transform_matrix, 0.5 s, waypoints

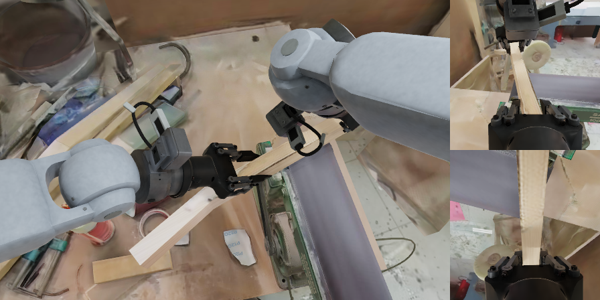R 459 -315 329, 20 -52 -83, 93 37 -1, 28. L 382 -123 334, 15 -82 -55, -98 -17 0, 38. Camera 168 -16 883, 43 -7 -90, -16 -99 0
right matrix: -0.306 0.931 0.200 0.459 0.769 0.366 -0.524 -0.315 -0.560 -0.007 -0.828 0.329; gripper: 0.028
left matrix: 0.094 -0.985 0.147 0.382 -0.543 -0.175 -0.821 -0.123 0.835 -0.003 -0.551 0.334; gripper: 0.038

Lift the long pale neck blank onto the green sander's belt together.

right matrix: -0.301 0.933 0.196 0.440 0.772 0.359 -0.525 -0.320 -0.560 -0.006 -0.828 0.325; gripper: 0.000
left matrix: 0.090 -0.985 0.147 0.367 -0.542 -0.172 -0.823 -0.126 0.836 -0.005 -0.549 0.332; gripper: 0.000
